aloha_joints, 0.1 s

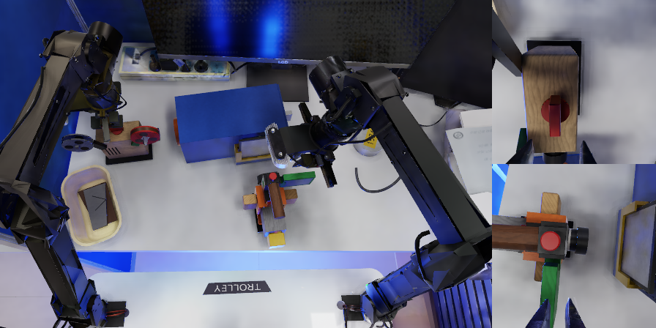R joints 23 97 99 -86 -21 -80, 271 -125 201, -9 37 -92, 97 23 0, 12. L joints -10 114 114 -85 -9 -107, 396 263 156, 7 14 -99, 99 12 8, 32. Camera 7 -2 856, 37 -3 -93, -2 -100 3
[-0.171, 1.991, 1.990, -1.486, -0.152, -1.865, 0.36, 0.403, 1.689, 1.728, -1.505, -0.372, -1.389, 0.14]

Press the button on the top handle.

[-0.171, 1.991, 1.990, -1.486, -0.152, -1.865, 0.36, 0.461, 1.669, 1.719, -1.469, -0.377, -1.288, 0.04]
